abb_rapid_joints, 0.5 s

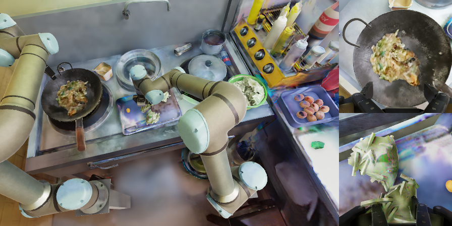R joints 121 -59 93 -125 -91 40, 482 77 63, 1 0 -100, 15 99 1, 45. L joints 94 -76 82 -96 -90 -135, 577 549 291, 0 -1 -100, -64 -77 0, 87. Camera -105 -26 1051, 47 -3 -88, -9 -100 -2
T_ROB_R: MoveAbsJ [121.2,-59.2,93.0,-124.6,-90.6,40.5], vmax, fine, tool0;
T_ROB_R: g_MoveTo 44.6;
T_ROB_L: MoveAbsJ [94.4,-76.4,81.9,-95.9,-90.1,-135.3], vmax, fine, tool0;
T_ROB_L: g_MoveTo 86.8;

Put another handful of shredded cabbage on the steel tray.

T_ROB_R: MoveAbsJ [121.2,-57.2,94.2,-127.6,-90.7,40.5], vmax, fine, tool0;
T_ROB_R: g_MoveTo 4.8;
T_ROB_L: g_MoveTo 87.4;
